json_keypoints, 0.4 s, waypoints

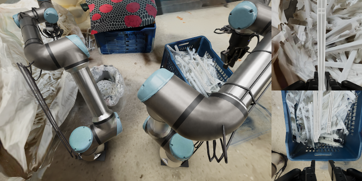R 356 -452 398, -22 -10 -97, 39 -92 1, 30. L 713 628 189, -5 19 -98, -27 94 19, 16. Camera -156 -32 953, 52 3 -85, 7 -100 0
{"right": {"points": [382.5, -439.7, 514.4, 346.4, -428.8, 397.8, 366.0, -474.6, 398.1]}, "left": {"points": [719.8, 606.1, 306.6, 708.6, 645.3, 192.3, 718.3, 611.6, 185.4]}}

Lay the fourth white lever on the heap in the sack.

{"right": {"points": [382.6, -439.6, 514.3, 346.5, -428.8, 397.7, 366.0, -474.5, 398.0]}, "left": {"points": [718.6, 610.3, 300.0, 709.1, 642.8, 184.4, 714.5, 623.8, 180.4]}}
